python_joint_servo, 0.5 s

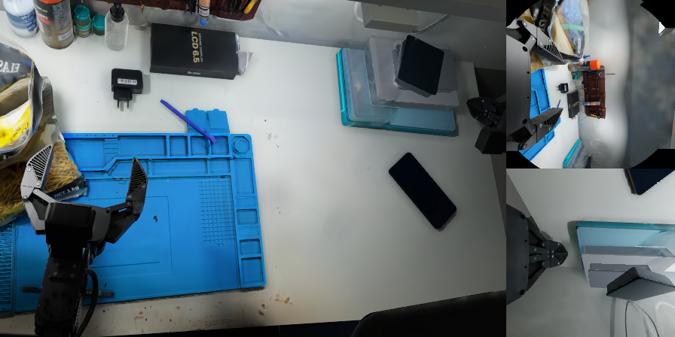R joints 85 -120 -19 -55 -29 -22 -10, 549 -577 55, 71 3 -71, 70 4 71, 0. L joints 47 14 5 -147 13 23 0, 368 225 179, 95 -13 -28, -14 -99 1, 108. Camera 147 206 863, 26 -29 -92, -5 -96 29
right.servo_j([1.479, -2.101, -0.338, -0.960, -0.513, -0.391, -0.179])
right.gripper.move(0.000)
left.servo_j([0.815, 0.241, 0.093, -2.570, 0.226, 0.393, 0.003])
left.gripper.move(0.108)

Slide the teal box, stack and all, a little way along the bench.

right.servo_j([1.553, -2.147, -0.373, -0.888, -0.555, -0.412, -0.178])
